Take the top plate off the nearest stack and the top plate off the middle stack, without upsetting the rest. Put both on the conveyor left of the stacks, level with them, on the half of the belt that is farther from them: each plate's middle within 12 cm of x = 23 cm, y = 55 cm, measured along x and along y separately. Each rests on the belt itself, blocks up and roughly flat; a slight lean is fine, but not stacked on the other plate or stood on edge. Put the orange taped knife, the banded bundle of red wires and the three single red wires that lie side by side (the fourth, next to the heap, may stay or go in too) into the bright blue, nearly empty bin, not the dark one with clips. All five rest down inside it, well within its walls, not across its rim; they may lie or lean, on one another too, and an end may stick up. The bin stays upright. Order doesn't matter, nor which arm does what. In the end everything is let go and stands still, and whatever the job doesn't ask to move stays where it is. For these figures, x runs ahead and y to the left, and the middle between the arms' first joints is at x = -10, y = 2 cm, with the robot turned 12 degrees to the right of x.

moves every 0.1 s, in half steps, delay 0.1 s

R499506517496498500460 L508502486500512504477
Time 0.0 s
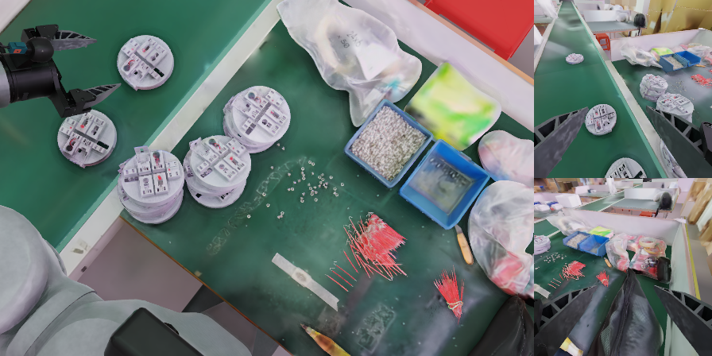C579 R595695214520560577597500475082e524625122 L436694335570559541551499414083e366610251

R497512533490496499460 L515504472504524510477
R492520559483488499460 L521506459506544517488
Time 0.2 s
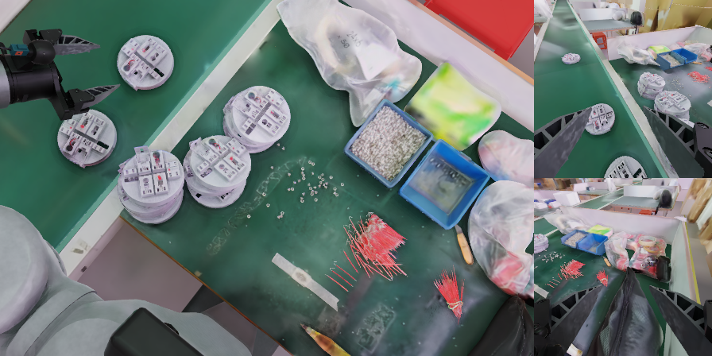C579 R595696215520562576597500474059e526625122 L437695333571560537546501411067e366609251

R490526575476484499477 L525506449506558522500
R487524586469478496490 L524506455509564525500
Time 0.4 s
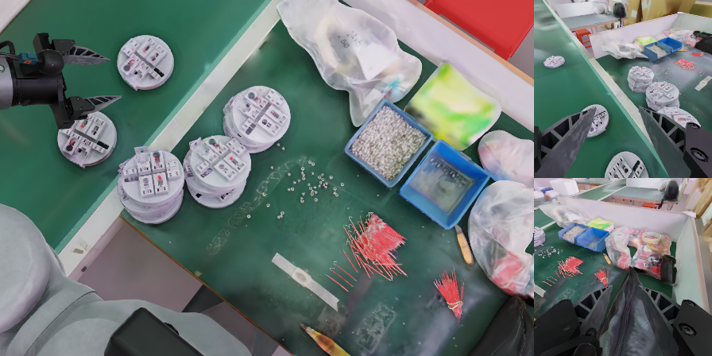C579 R595699221518568571597498478033e533625124 L440696327572565525529505404060e366608254

R485524589465476496500 L522506456508568528500
R486524591462474495500 L523506458508570528500
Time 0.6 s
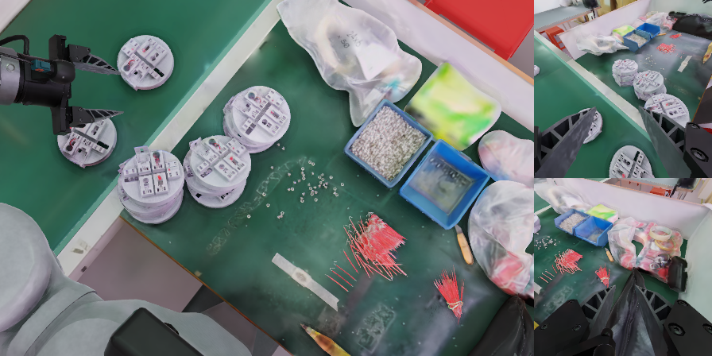C579 R594702228515577563599494484028e544625128 L442696322570571510504510401060e367608258

R486524591460472496500 L523506460510572527500
R488526587460472496500 L523506458510572527500
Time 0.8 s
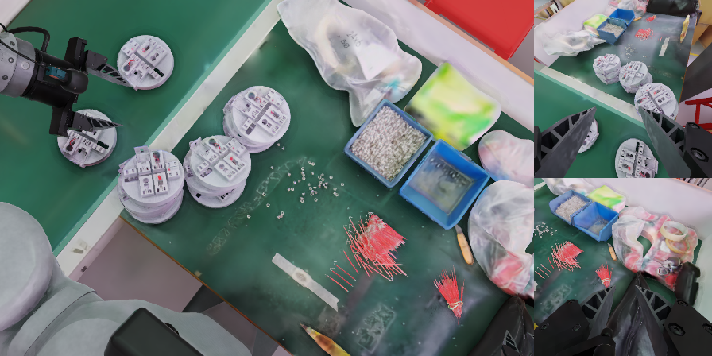C579 R593705236511585552599492493028e557624135 L443697317562578495477512403060e368608264

R490524586459472495500 L525506456510572527500
R490528586459472495500 L527508455510572527500
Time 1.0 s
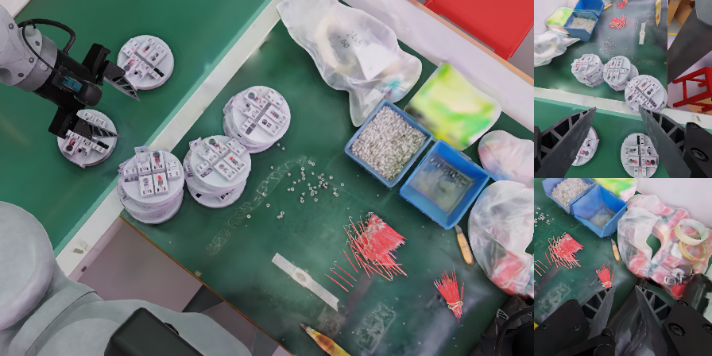C579 R592708244507592539600491503028e570622147 L445698313550585482451511413060e369609271

R490532586461472494500 L528510457507572526500
R490538583461476494500 L527512453507572526500
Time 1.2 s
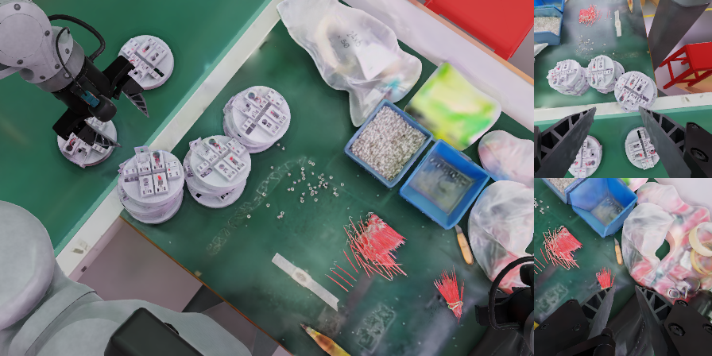C579 R591711252506596526599491512028e580618163 L447699308535590474429507430060e371611278

R488544583464478494500 L529516452509570525500
R490546572475482497500 L528520450506562522500
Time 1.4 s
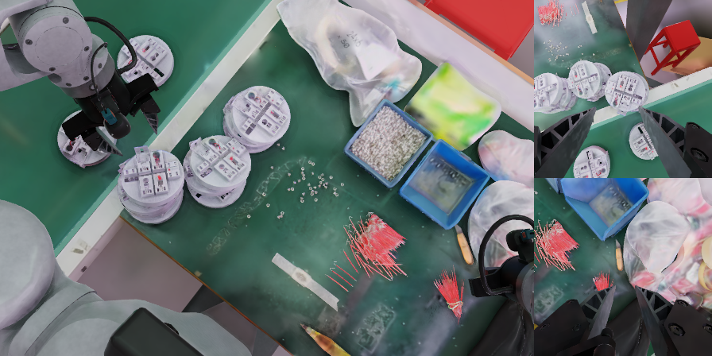C579 R591715259506599513597491521028e585616180 L448701304517594470413500450060e375614286

R490548556480486498500e496486634 L524526452504552518500
R495544529490494499500e493484591 L515530463501530509500
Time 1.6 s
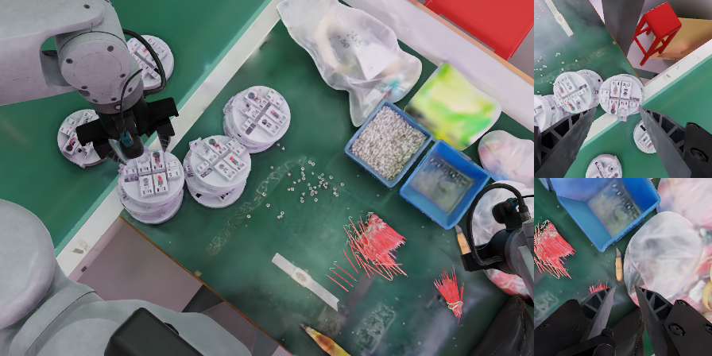C579 R589720266505600505596493526027e586616195 L451703300503595470405494469060e379618294

R503532517497496495500 L510532470498510501500
R507518503 L501520486
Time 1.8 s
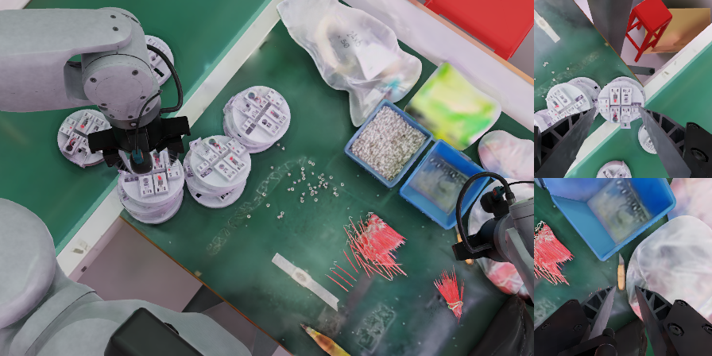C579 R588724269505600503596494529026e586614203 L453706296499596471403492477060e382620298

R507508500 L498508492
R509502499
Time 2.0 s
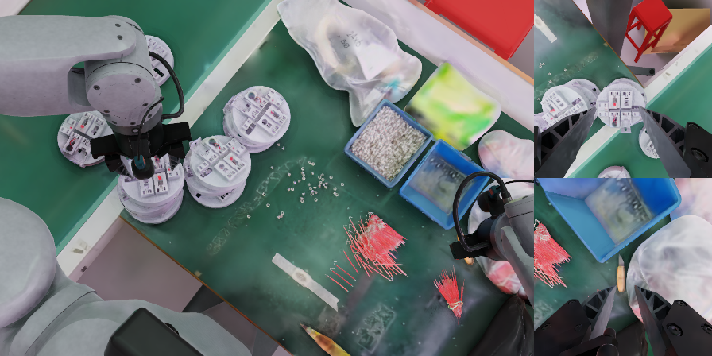C579 R588725269506600502596494529026e585615204 L453708295499595470403492477060e383620298

R507502500
R507502500
R506502499
R506502499
R506502499
R497510483503498489491
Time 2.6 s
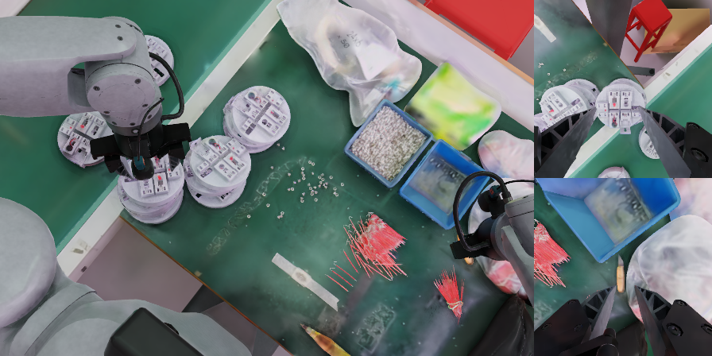C579 R588725269506600502596494529026e585615204 L452708295499595470403492478060e383620298

R488518465505498481491
R485534460506498482495
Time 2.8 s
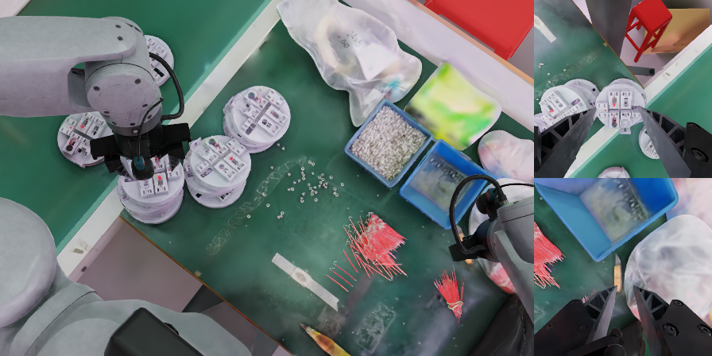C579 R589726268513599504595487530020e586616202 L452708295499595470403492478060e383620298

R490544473506498482500e500508500
R497538483502498492500e498498520
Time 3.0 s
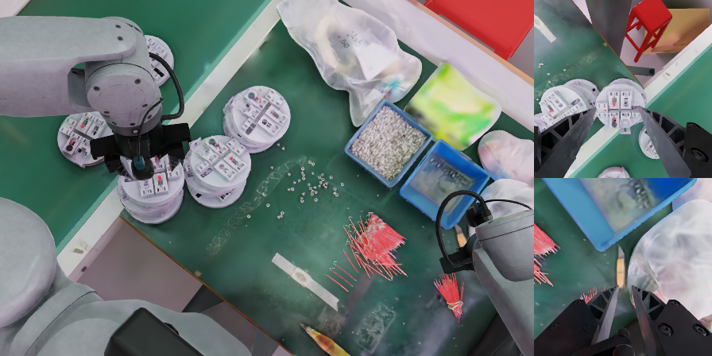C579 R588730264520598507593479529018e586617200 L452708295499595470403492478060e383620298

R500526493
R506510501
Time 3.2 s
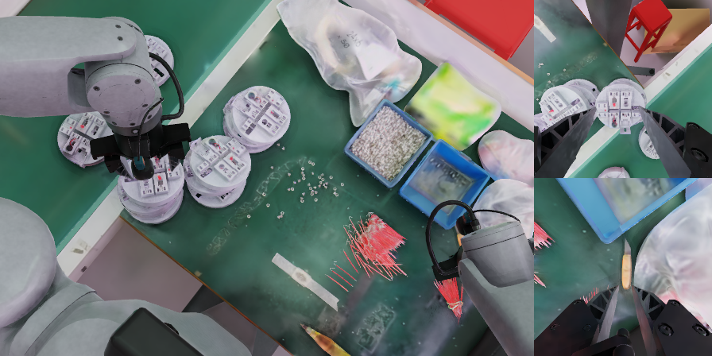C579 R588733263522597507593477530018e586617201 L452708295499595470403492478060e383620298

R500506500
hold
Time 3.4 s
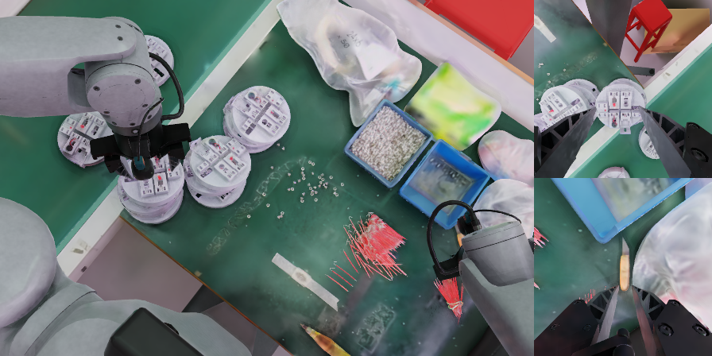C579 R588734263522597507592477530018e586618202 L452708295499595470403492478060e383620298

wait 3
R500502500
R500504500
R500504500
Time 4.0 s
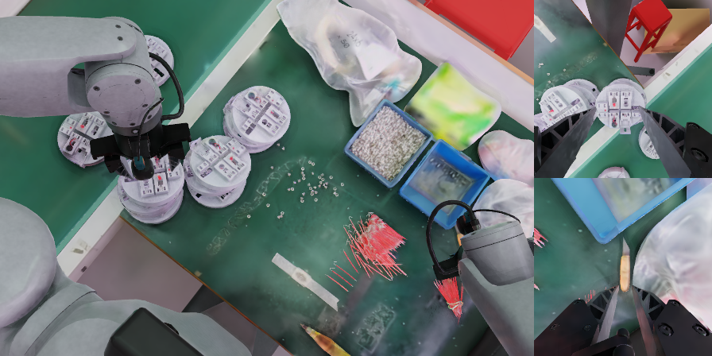C579 R588734263522597507592477531018e586618202 L452708295499595470403492478060e383620298

R500504500e497488518
R500504500e496484521
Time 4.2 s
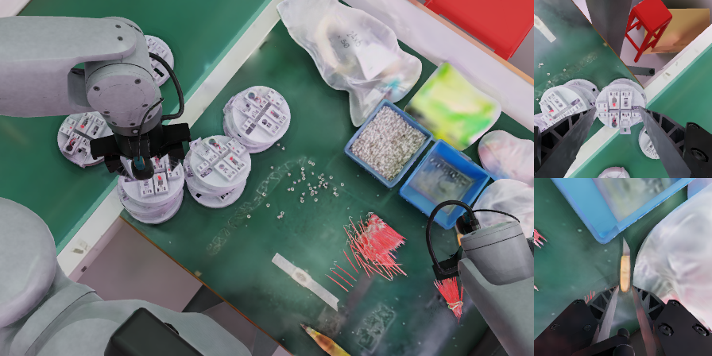C579 R588735263521597507593477530018e586618203 L452708295499595470403492478060e383620298

R505500504
R505500504
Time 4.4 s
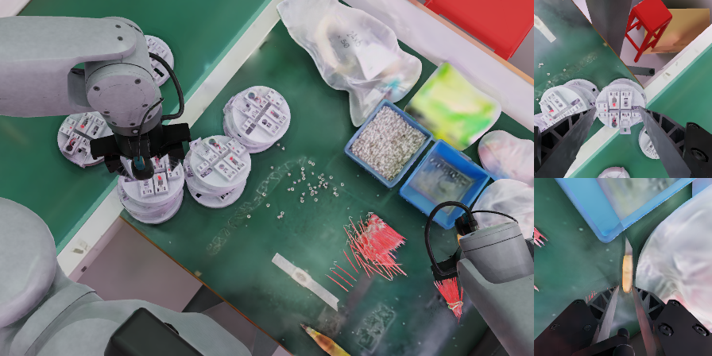C579 R588735263521597507593477531018e585616205 L452708295499595470403492478060e383620298

hold
R502502499
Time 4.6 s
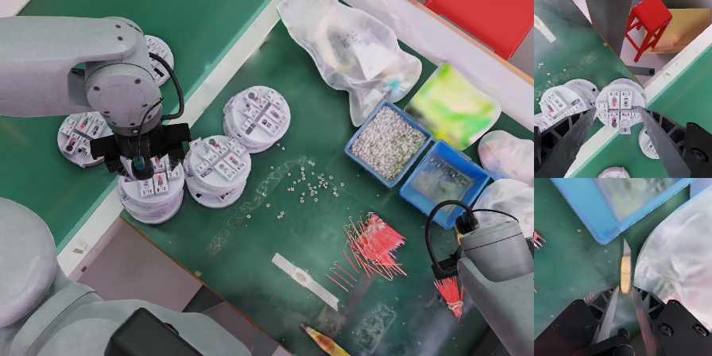C579 R588735263522597507592477531018e585616205 L452708295499595470403492478060e383620298

Re496488517
R500504500e495486519
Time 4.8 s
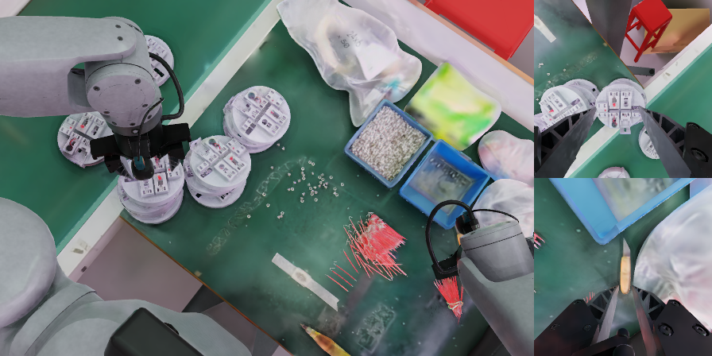C579 R588736263521597507593477530018e585616206 L452708295499595470403492478060e383620298

R504500502
R500500500
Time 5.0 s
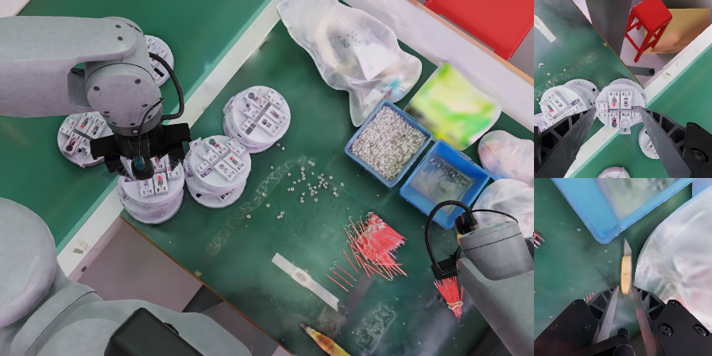C579 R588736263522597507592477531018e585615207 L452708295499595470403492478060e383620298

hold
hold
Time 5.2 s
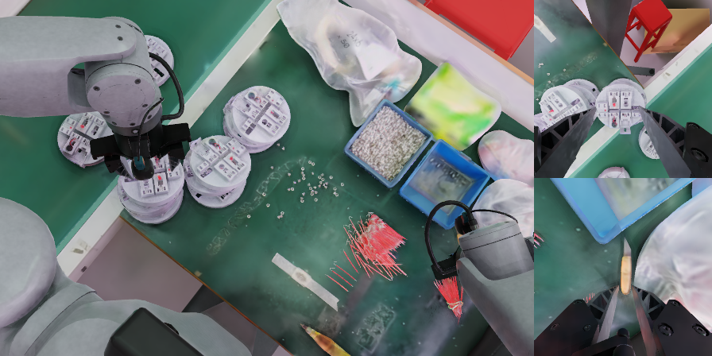C579 R588736263522597507592477531018e585615207 L452708295499595470403492478060e383620298

hold
hold
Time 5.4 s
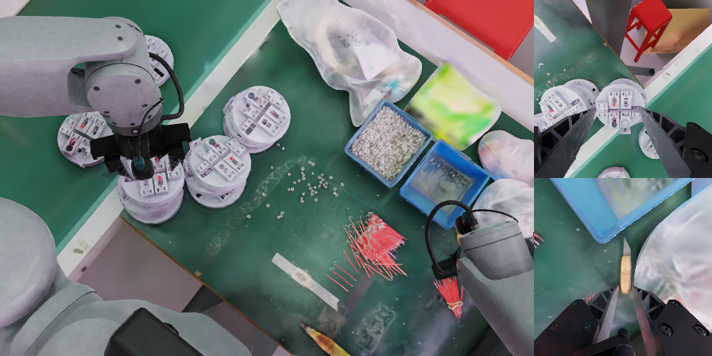C579 R588736263522597507592477531018e585614207 L452708295499595470403492478060e383620298

hold
R500502500500500500482 L498516489
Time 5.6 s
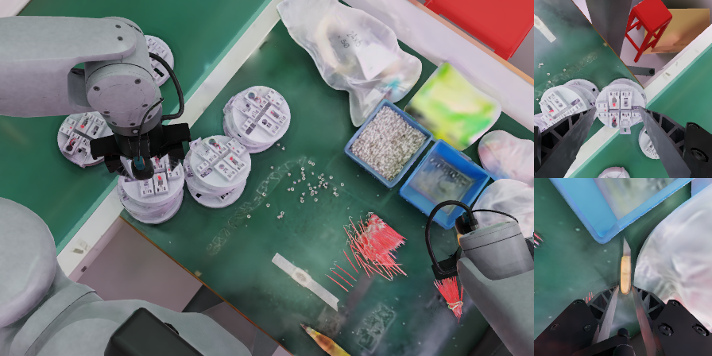C579 R588736263522597507592477531018e585614208 L452708295499595470403492478060e383620298

R500502500500500500482 L496534479500500496500
R500502500500500500490 L496540474
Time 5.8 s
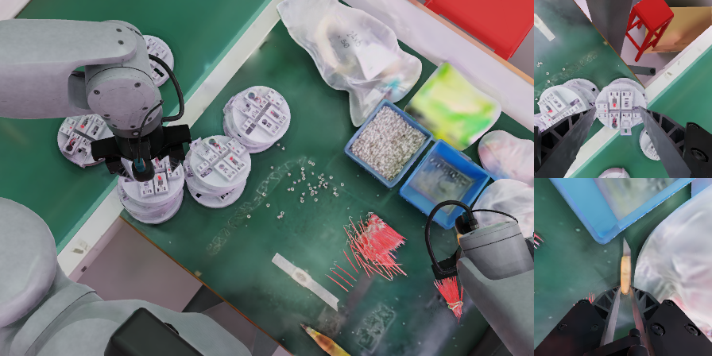C579 R588736263522597507592477531011e585614208 L453710294500596471403493478060e383620298

R500502500500502500490 L494540478498500497500
R500502500500502500490 L498530485
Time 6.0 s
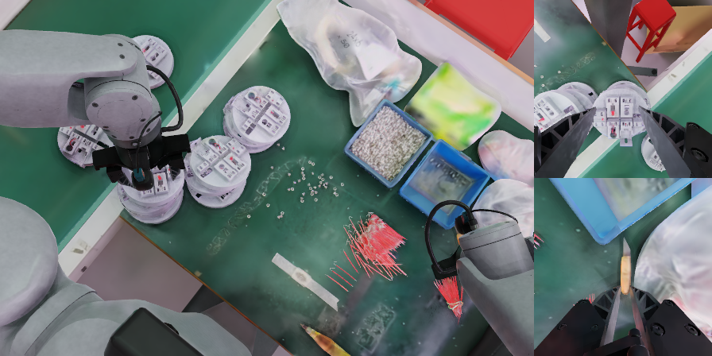C579 R588736263522597507592477530011e585614208 L452715292501596471403495478060e383621298

Re497490511 L496522490
Re497490511 L501512497
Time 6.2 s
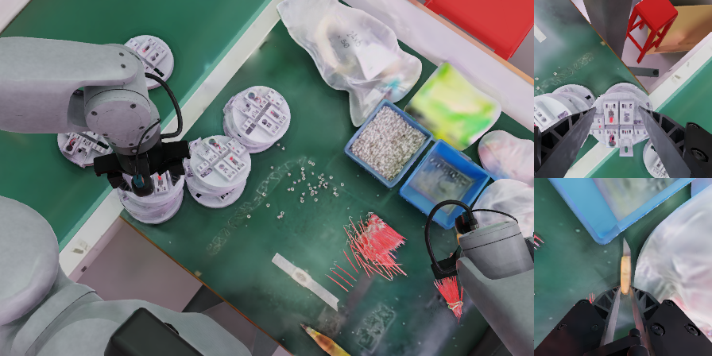C579 R588736263522597507593477530011e585614208 L452717291502595470403495478060e383621298

L499504498
hold
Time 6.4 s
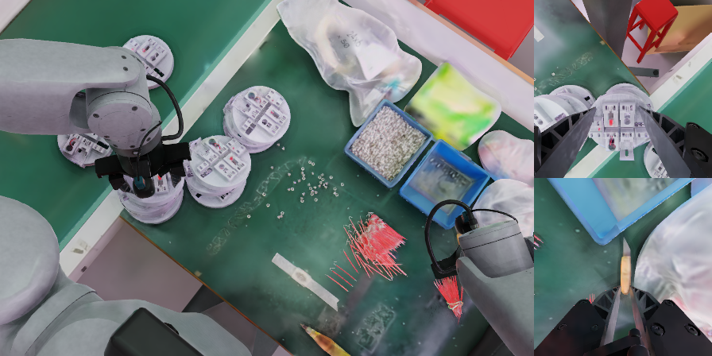C579 R588736263522597507593477530011e584613209 L452718290502595470403495478060e383621298

hold
R501480490 L500500500500500500460
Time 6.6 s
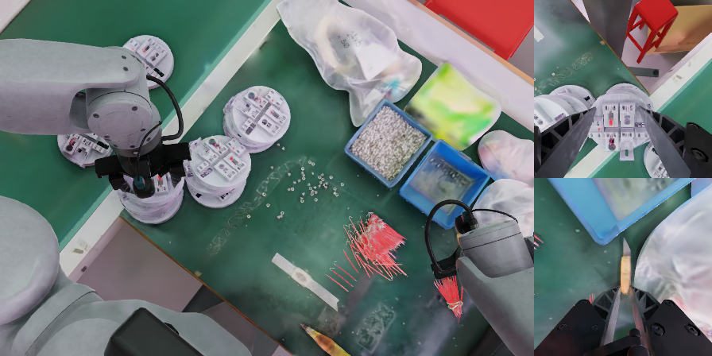C579 R588736263522597507593477530011e584613209 L452718290502595470403495478060e383621298

R502458480 L500500500500500500460
R503438482 L500500500500500500460
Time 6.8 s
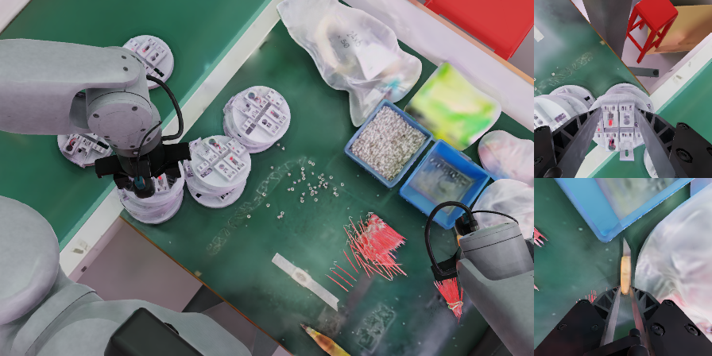C579 R588734262522597507592477530011e585612207 L452718290502595470403495478045e383621298

R503430489 L500500500500500500460
R501424497 L500500500500500500460
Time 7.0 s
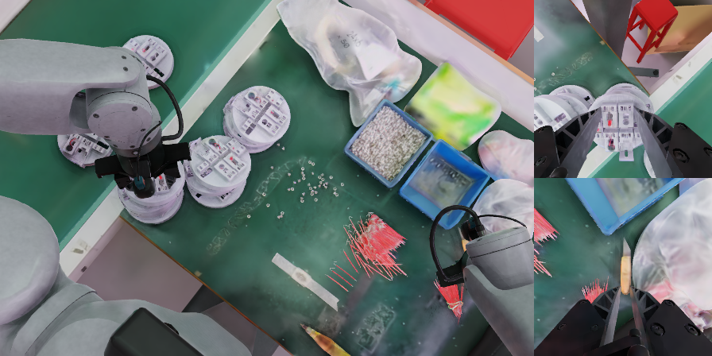C579 R588728260522597506593477530011e585608203 L452718290502595470403495478043e383621298

R500422500e489440479 L500500500500500500460
R501452502e490456495
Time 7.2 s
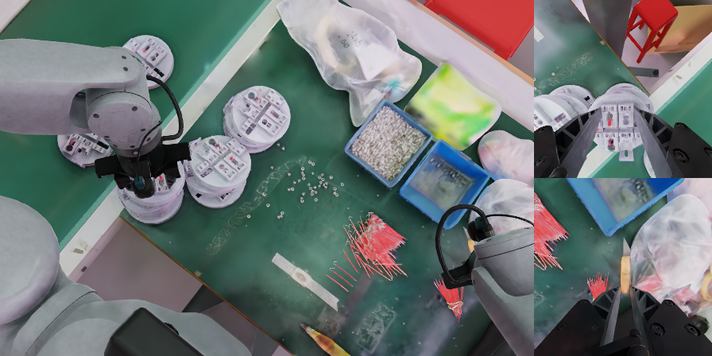C579 R587720259521597506593478530011e584603200 L452718290502595470403495478043e383621298

R504480507
hold
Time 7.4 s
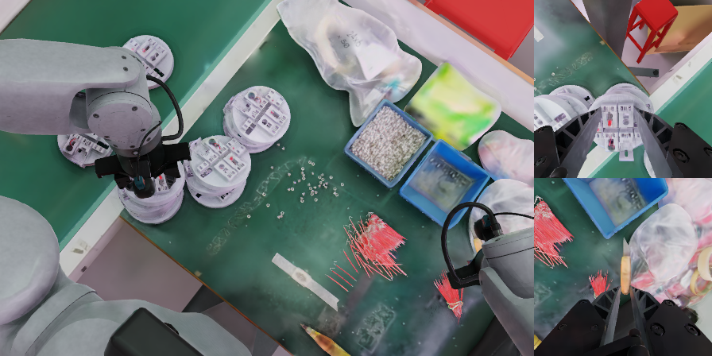C579 R588716259522597507593477530011e584599199 L452718290502595470403495478043e383621298

hold
hold
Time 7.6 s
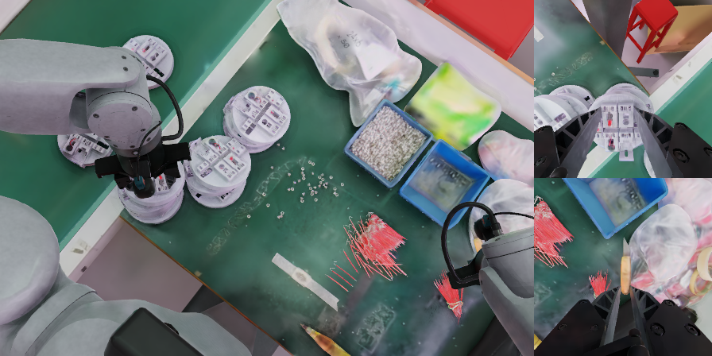C579 R588716260522597507593477530011e583599199 L452718290502595470403495478043e383621298

R494498513 L500474500
R487498525500502500490 L500448500
R483496541500506500490 L493430511503498498490
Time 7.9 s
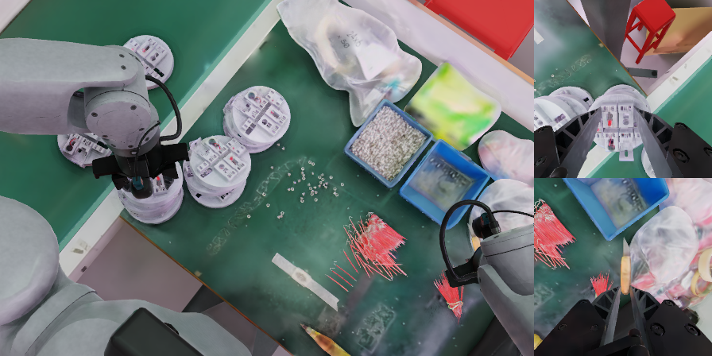C579 R587716261522597507593477529011e583599201 L451715289501595469403494478043e382620297

R478498551498508501490e484488566 L484424519506496499490
R473496566500510500490e475484581 L452450541509494499490
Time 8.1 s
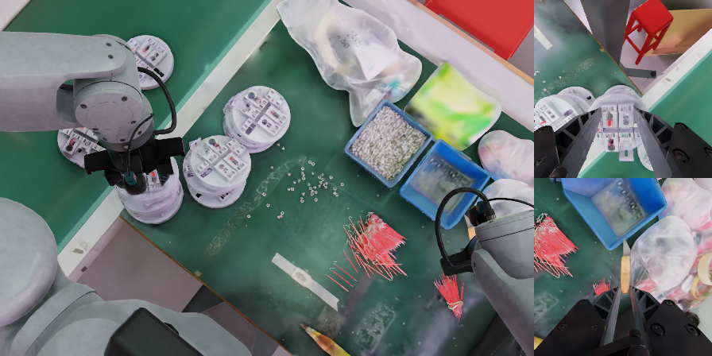C579 R584716265521598506594478526011e582599205 L450708290501595470403494477043e379618293

R472494573500512500490 L427478557512492500490
R467494577499514503490 L403508567514486503490
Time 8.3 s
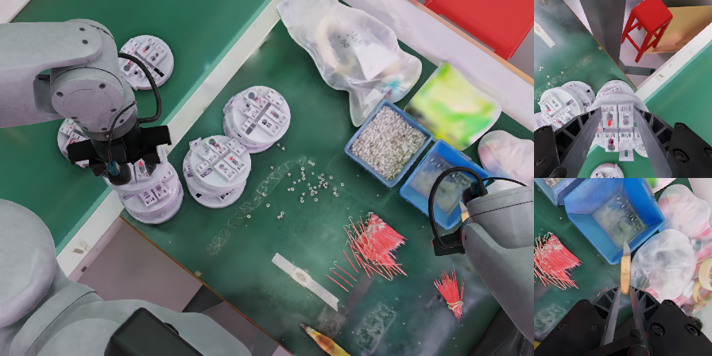C579 R582715272521598505595479521011e580598213 L445704294502596473403496476043e376614287

R466496575498514501490 L397524568514484503490
R471504567500510500490e462500575 L390530565512482504490
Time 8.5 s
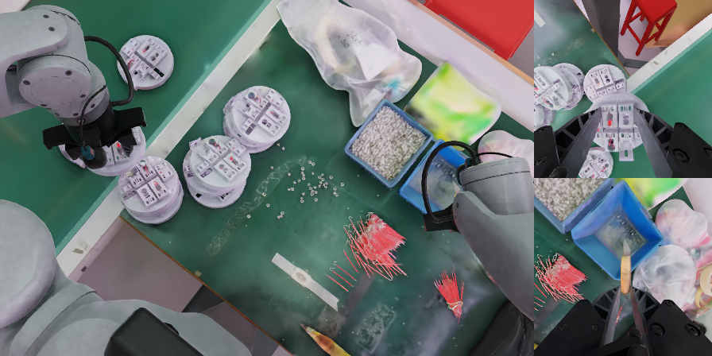C579 R578715279520598503597480515011e578599220 L435705302503598478404497472043e372611280

R475512558500508500490e461500571 L390530565515482505490
R486522542499506498490 L389530564517482504490
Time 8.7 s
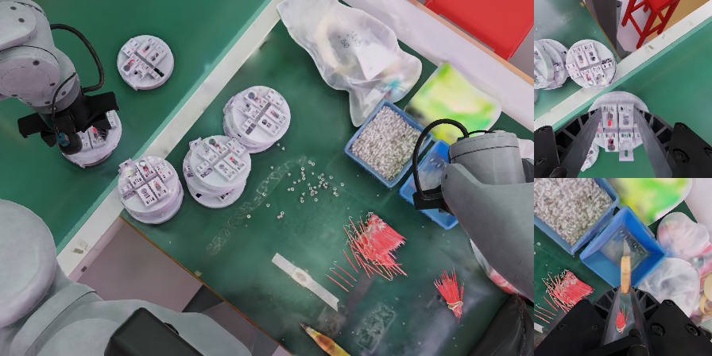C579 R575715285519598502598481511011e575599227 L424708309503599484406498466043e371608275

R493530530 L391530563514482503490
R498544515498502501490 L392536562512482504490
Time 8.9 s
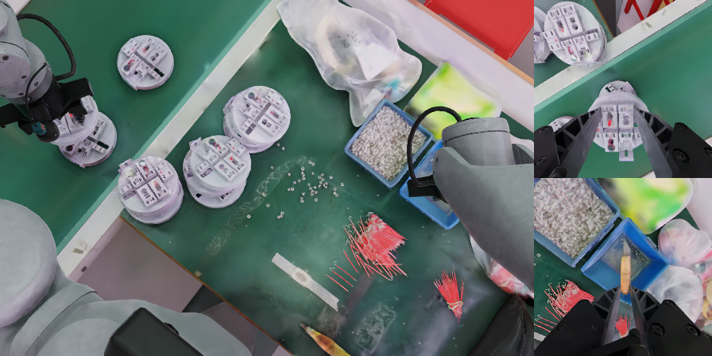C579 R574718289520598502598480509011e572600232 L413712316503599490408499461043e370607272

R502554508e487530529 L395542562514484503490
R504554502e487528525 L404558554511488503490
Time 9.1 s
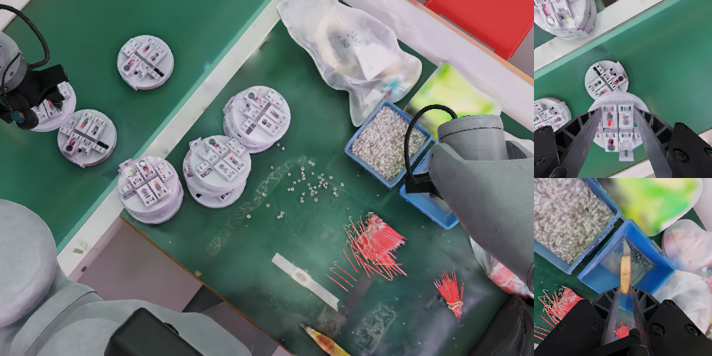C579 R574722291519598502598481508011e571604234 L403716323503600495410501456043e369607271

R506548499 L413570549509490504490
R503538498 L448568530506494501490
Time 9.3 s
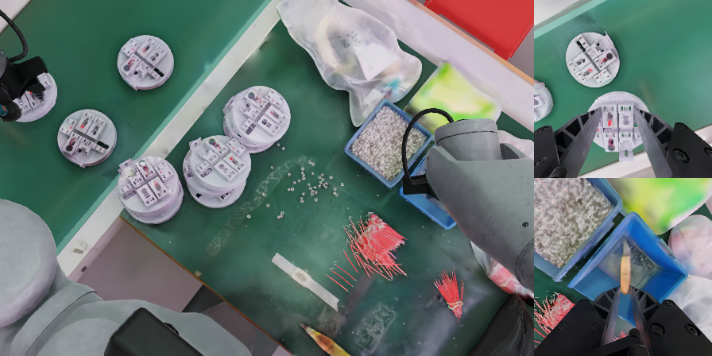C579 R575727291519598502598481508011e570607237 L393722329502600500412502452043e370608273

R503530498 L472562512501496502490
R503522501 L491546505
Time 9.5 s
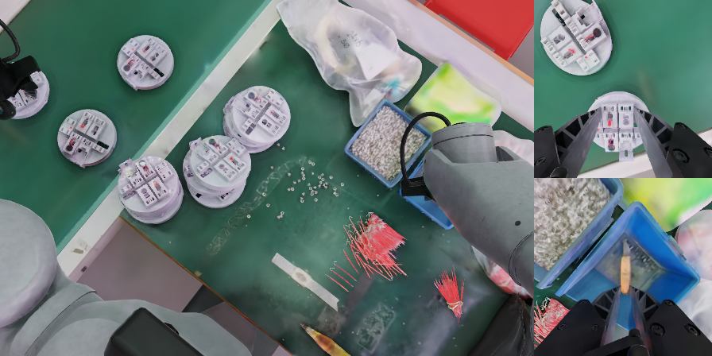C579 R575731291519598501598481509011e570609238 L388729331502600502413503450043e371610276

R503518501 L497532499
R502510499 L500514500
